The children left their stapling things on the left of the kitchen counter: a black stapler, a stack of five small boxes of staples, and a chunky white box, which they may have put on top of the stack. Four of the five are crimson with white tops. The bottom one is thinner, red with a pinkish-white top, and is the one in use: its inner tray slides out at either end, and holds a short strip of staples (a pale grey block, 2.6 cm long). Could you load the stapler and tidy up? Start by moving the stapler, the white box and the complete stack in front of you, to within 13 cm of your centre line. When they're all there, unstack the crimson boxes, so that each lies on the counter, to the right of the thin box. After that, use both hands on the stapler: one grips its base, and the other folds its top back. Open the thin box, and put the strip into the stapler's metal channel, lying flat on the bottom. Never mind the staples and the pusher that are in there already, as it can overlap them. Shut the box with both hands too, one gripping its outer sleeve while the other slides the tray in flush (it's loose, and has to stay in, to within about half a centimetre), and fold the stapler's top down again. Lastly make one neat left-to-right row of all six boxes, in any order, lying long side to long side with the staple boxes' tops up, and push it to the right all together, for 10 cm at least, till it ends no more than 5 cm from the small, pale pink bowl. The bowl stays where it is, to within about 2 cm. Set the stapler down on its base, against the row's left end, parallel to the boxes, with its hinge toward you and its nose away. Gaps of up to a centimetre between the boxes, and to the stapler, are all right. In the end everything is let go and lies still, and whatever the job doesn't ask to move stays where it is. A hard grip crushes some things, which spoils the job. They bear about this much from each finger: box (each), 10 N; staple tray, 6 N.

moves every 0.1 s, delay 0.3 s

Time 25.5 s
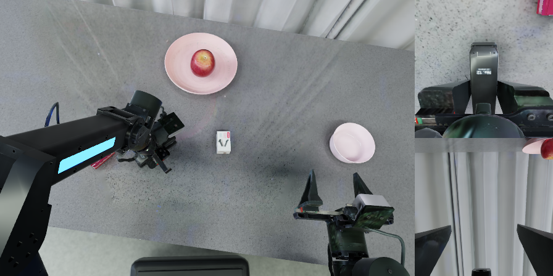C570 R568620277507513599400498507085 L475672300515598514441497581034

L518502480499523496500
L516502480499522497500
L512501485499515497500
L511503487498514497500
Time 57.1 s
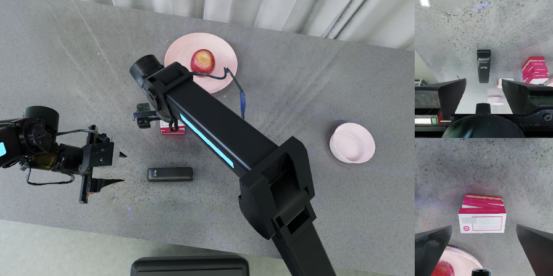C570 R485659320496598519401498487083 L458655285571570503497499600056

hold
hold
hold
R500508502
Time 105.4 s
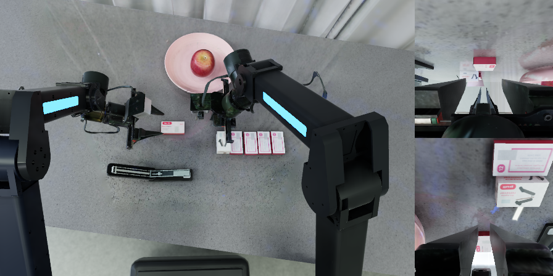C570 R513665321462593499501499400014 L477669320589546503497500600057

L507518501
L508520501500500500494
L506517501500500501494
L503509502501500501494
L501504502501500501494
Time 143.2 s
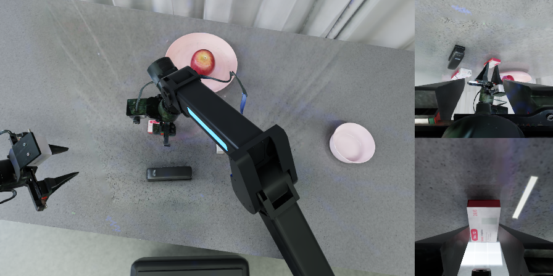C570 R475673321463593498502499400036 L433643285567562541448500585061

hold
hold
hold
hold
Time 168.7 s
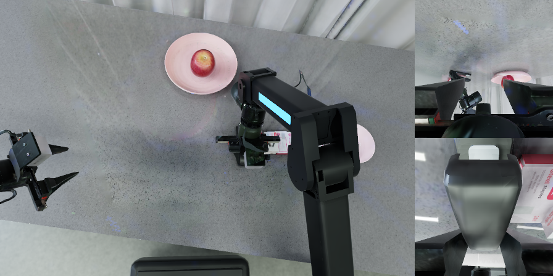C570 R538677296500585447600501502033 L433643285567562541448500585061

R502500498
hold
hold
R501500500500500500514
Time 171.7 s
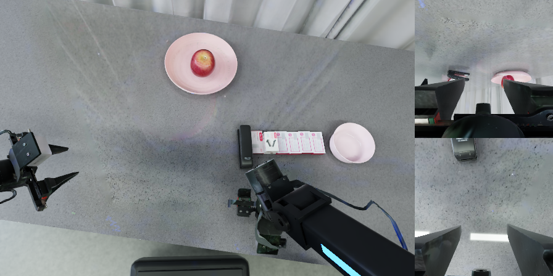C570 R543662266504599516600498491059 L433643285567562541448500585061

R497496505504501502500
R498498505503501502500
R497498506503501502500
R497497506503500502500
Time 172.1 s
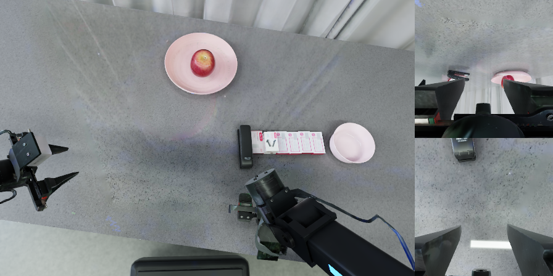C570 R543661265504598521600498491059 L433643285567562541448500585061

R497497506503500502500
R497498505
R498499502
hold
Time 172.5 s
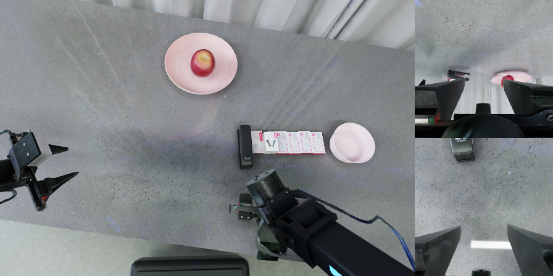C570 R543661265504597522599498490059 L433643285567562541448500585061

hold
hold
hold
hold
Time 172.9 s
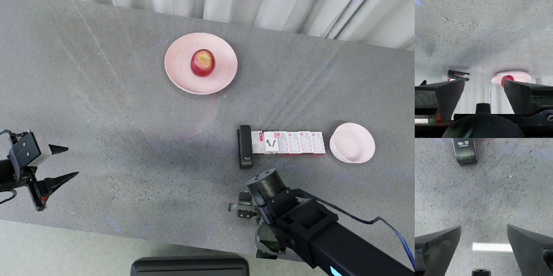C570 R543661266503597523599499490059 L433643285567562541448500585061

hold
hold
hold
hold
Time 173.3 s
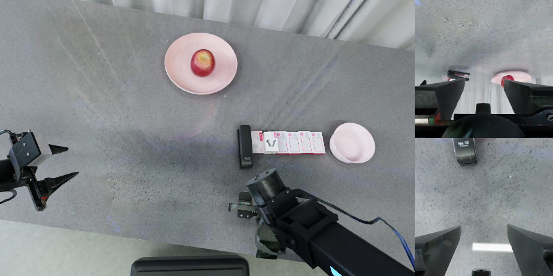C570 R543661266503597524599499490059 L433643285567562541448500585061

hold
hold
hold
hold
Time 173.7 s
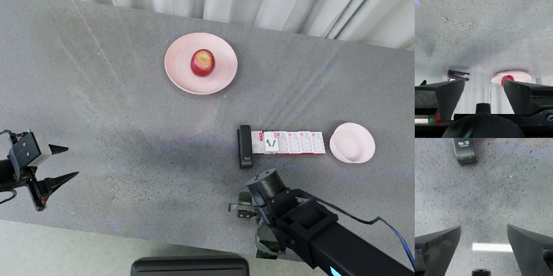C570 R543661266503597524600499490059 L433643285567562541448500585061

hold
hold
hold
hold
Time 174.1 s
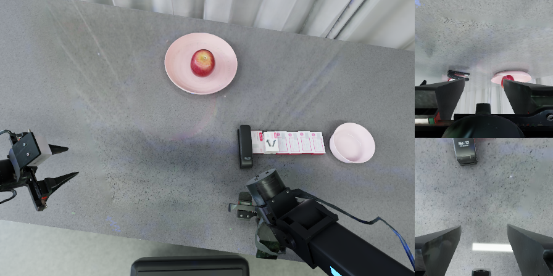C570 R543661266503597524600499490059 L433643285567562541448500585061

done
